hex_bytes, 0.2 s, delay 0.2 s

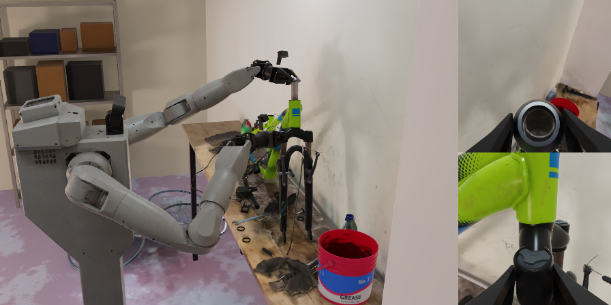R 221 651 1969, 86 2 51, 51 -22 -83, 35. L 269 431 2062, 66 8 -74, -72 -18 -67, 47. Base. Camera 1067, 0 34 94, 100 0 0

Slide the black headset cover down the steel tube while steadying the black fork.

800800800800800800B177D97FE8227FD6AA8028EE800800800
